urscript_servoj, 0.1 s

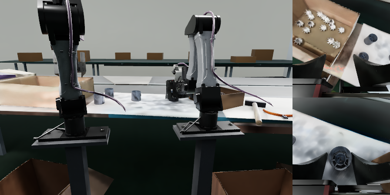R joints -1 108 18 74 -13 -3, 384 -197 24, 94 22 -26, 23 -97 -1, 72. L joints 18 61 37 -3 6 3, 329 320 160, 88 17 -45, 20 -98 0, 83. Camera -565 52 286, 96 -10 -27, -11 -99 0
servoj([-0.0087, 1.8842, 0.3163, 1.2953, -0.2317, -0.0557]) # right
rq_move(45) # right
servoj([0.3128, 1.0646, 0.6408, -0.0460, 0.1034, 0.0482]) # left
rq_move(10) # left

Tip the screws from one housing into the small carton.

servoj([-0.0085, 1.8770, 0.3218, 1.2820, -0.2135, -0.0583]) # right
rq_move(83) # right
